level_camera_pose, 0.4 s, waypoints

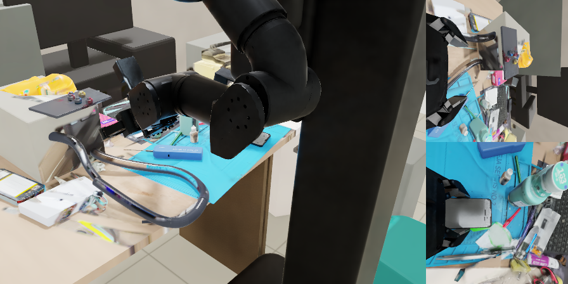R 82 613 1134, -26 95 17, 48 -2 88, 73. L -218 493 918, -50 61 61, 77 0 64, 107. Camera 626, 0 50 87, 100 0 0
R521653533474595517548498588073 L446623480450561561577500564107

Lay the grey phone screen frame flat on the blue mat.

R520647532477596515552499585060
